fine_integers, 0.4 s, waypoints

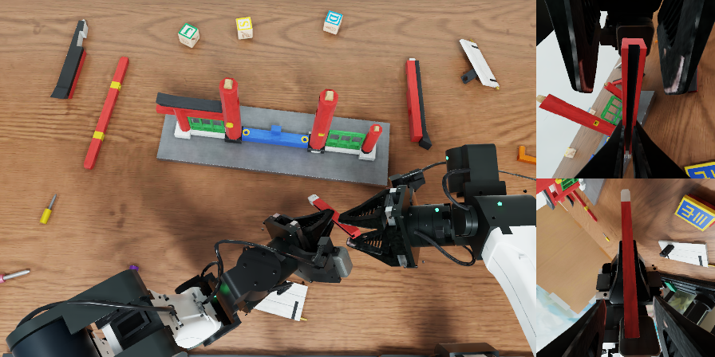R 206 -93 171, 6 87 -49, -59 -36 -72, 45. L 236 -65 131, 66 -72 -19, -60 -36 -71, 9. Camera 31 37 885, 33 -1 -94, 1 -100 1
20621,-9298,17133,-19784,6856,3277,4504,23568,-6483,13072,16479,-17674,19916,931

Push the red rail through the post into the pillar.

20712,-9385,16960,-19857,6963,3238,740,23567,-6480,13080,16480,-17673,19916,0
